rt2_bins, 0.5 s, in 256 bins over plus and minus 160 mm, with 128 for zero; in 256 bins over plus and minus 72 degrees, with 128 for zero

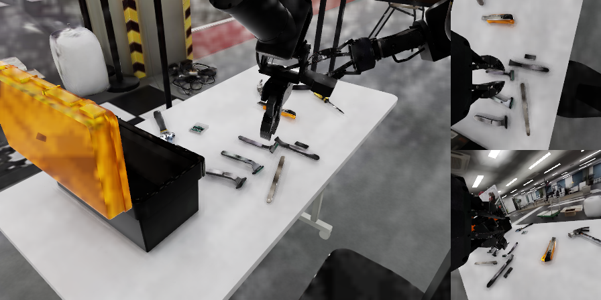R 322 -161 200, 77 53 -36, -45 5 -89, 33. L 355 -20 63, 13 -2 -99, -20 98 -4, 27. Camera -36 663 544, 51 -65 -57, -79 -62 0

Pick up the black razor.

0 128 128 128 129 128 128 173 134 124 128 131 128 118 187
